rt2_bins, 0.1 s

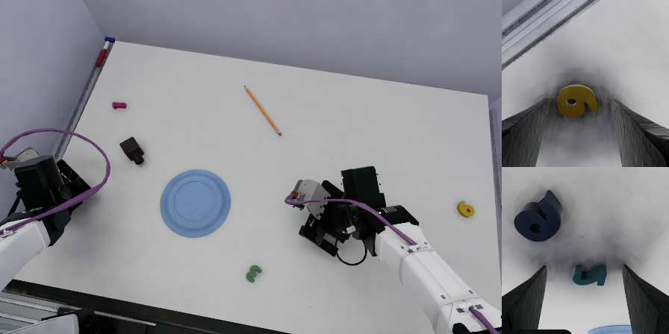R 325 -144 18, 15 43 -89, -96 29 -2, 83. L 279 478 19, 41 57 -71, 82 -58 0, 61. Camera 145 1 779, 36 7 -93, 19 -98 0

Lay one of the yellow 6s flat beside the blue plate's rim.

0 128 128 128 128 128 128 28 128 128 128 128 128 128 101
